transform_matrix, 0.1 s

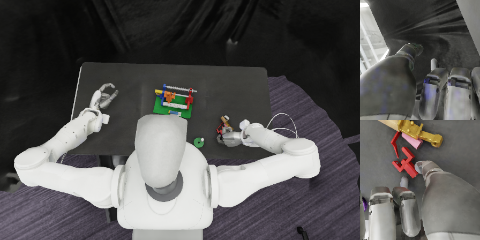R 280 -314 20, 59 24 -77, 37 -93 0, 29, tips -39 -80 196, -36 -115 195, -17 -77 100, 3 -78 93, 23 -84 83. L 491 276 185, 52 -84 -18, 77 55 -34, 30, tips -45 75 198, -43 113 198, -20 75 101, 1 77 96, 18 80 85. Camera -9 -42 1240, 30 -2 -95, -2 -100 1
right matrix: 0.717 0.366 0.593 0.280 0.281 -0.930 0.235 -0.314 0.638 -0.002 -0.770 0.020; gripper: 0.029; thumb: -0.039 -0.080 0.196; index: -0.036 -0.115 0.195; middle: -0.017 -0.077 0.100; ring: 0.003 -0.078 0.093; little: 0.023 -0.084 0.083
left matrix: -0.382 0.765 0.518 0.491 -0.037 0.548 -0.836 0.276 -0.924 -0.338 -0.181 0.185; gripper: 0.030; thumb: -0.045 0.075 0.198; index: -0.043 0.113 0.198; middle: -0.020 0.075 0.101; ring: 0.001 0.077 0.096; little: 0.018 0.080 0.085

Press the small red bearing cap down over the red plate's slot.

right matrix: 0.716 0.367 0.594 0.281 0.280 -0.930 0.236 -0.313 0.640 -0.002 -0.769 0.017; gripper: 0.030; thumb: -0.039 -0.081 0.196
left matrix: -0.381 0.766 0.518 0.491 -0.036 0.547 -0.836 0.276 -0.924 -0.338 -0.181 0.185; gripper: 0.032
